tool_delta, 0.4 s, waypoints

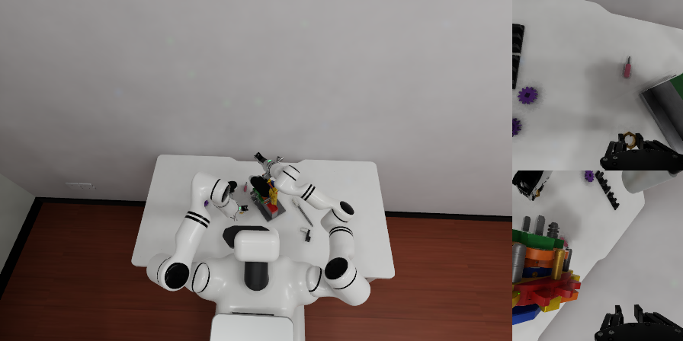R -7 1111 701, -31 69 66, -58 -69 44, 23. L -93 1310 543, 12 94 30, 98 -16 11, 22. Camera 1373, -1 87 50, 100 2 0

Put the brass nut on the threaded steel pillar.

R500500500501500500501 L506503489486495467478
